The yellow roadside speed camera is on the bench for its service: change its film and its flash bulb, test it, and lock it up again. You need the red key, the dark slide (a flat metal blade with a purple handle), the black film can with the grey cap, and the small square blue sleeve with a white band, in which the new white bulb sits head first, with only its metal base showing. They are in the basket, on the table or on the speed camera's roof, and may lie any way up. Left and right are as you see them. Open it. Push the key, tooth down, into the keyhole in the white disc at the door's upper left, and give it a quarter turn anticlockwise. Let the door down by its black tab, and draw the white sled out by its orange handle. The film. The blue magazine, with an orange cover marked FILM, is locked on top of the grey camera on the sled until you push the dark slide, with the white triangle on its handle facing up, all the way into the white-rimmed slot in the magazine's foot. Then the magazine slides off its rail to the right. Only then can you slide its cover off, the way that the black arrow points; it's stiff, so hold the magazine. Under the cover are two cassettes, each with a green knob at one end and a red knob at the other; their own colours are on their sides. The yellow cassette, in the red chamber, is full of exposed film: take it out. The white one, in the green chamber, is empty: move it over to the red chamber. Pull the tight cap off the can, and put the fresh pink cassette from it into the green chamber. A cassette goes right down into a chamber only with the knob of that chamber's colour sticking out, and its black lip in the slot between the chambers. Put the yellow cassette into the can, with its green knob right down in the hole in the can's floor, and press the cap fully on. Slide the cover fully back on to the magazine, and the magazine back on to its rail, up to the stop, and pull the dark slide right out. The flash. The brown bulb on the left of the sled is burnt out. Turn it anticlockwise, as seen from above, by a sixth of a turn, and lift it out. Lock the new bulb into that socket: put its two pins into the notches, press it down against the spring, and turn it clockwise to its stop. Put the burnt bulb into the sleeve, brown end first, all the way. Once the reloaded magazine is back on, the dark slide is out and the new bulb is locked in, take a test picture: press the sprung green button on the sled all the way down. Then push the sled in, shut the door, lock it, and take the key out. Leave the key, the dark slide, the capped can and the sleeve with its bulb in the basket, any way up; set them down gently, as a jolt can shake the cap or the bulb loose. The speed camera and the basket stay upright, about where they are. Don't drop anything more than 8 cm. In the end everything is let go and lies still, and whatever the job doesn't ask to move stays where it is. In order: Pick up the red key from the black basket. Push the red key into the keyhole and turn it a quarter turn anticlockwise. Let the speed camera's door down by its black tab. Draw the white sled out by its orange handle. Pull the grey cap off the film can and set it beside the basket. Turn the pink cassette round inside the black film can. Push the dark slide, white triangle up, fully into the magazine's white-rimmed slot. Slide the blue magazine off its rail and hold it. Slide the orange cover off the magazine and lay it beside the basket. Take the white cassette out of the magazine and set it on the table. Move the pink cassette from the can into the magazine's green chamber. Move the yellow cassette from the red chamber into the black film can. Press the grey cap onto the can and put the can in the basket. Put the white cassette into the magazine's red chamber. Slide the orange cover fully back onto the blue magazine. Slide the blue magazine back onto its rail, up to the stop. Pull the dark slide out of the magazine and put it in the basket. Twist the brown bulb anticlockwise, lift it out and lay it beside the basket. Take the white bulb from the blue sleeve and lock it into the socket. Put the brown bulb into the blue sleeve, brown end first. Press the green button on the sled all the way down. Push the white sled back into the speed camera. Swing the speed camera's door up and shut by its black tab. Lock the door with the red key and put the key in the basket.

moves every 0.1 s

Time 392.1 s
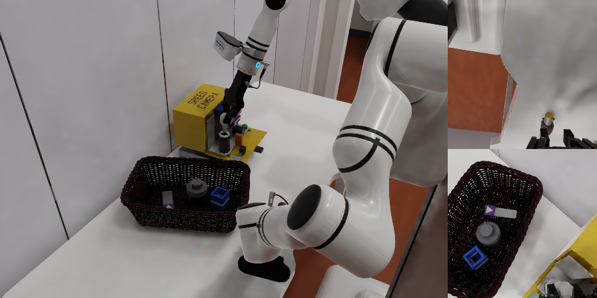C535 R501641487463592488467499594022e564522499 L533671427523564574404500530025e531580332

R500503499
R500504500
R499504500
R500504500
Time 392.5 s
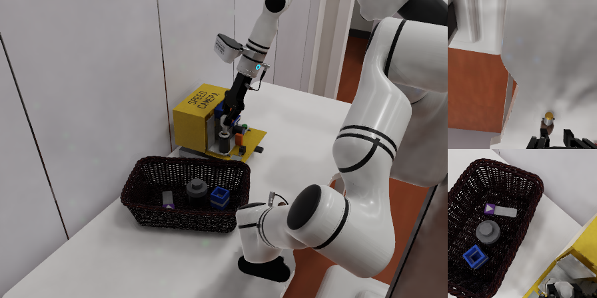C535 R501643487463592488467500594022e563523500 L533671427523564574404500530025e531580332

R500503499
R499503500
R500503500
R500503500
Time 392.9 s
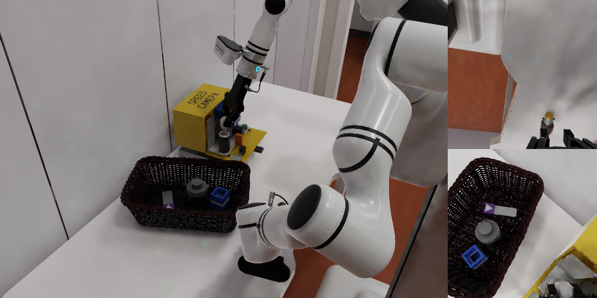C535 R501644487463592488467499594022e563524500 L533671427523564574404500530025e531580332

R500503500
R500504500
R500505500
R500506500
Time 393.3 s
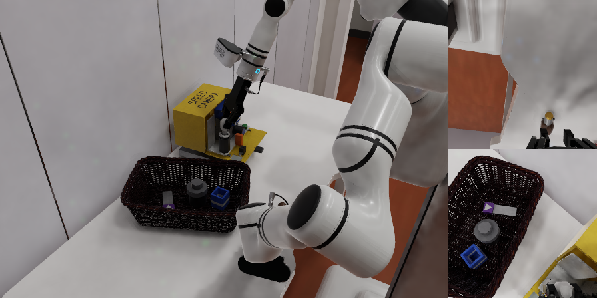C535 R501646487463592488467500594022e563526500 L533671427523564574404500530025e531580332

R500507500
R500507500
R500506500
R500504500
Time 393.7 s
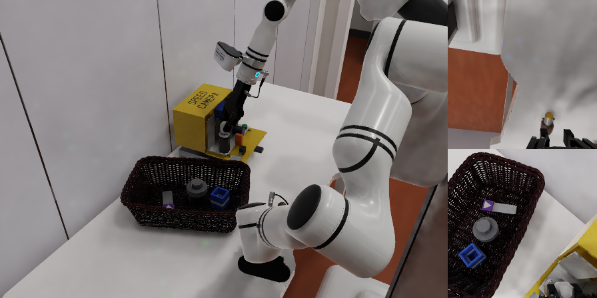C535 R501648487463592487467500594022e562527500 L533671427523564574404500530025e531580332

hold
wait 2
R501500500501504500490
R501500500501508500490
R501500500500509500490
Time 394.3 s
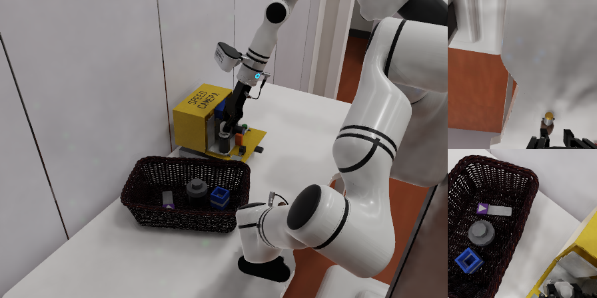C535 R501648487462592491474499597022e561527497 L533671427523564574404500530025e531580332

R501500500500510500490
R501500500500510500490
R500500499501509500490
R500501499501510500490
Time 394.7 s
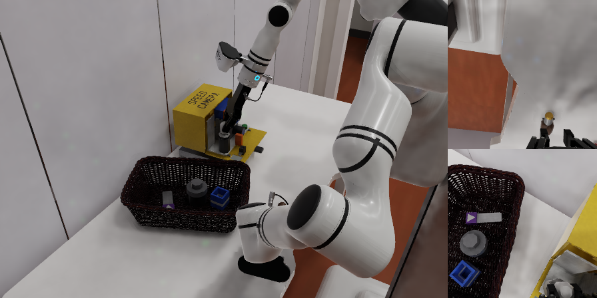C535 R501648487461592496488500599022e560525491 L533671427523564574404500530025e531580332

R501500499501510500490
R501500500500510500490
R501500500500509500490
R501500500500509500490
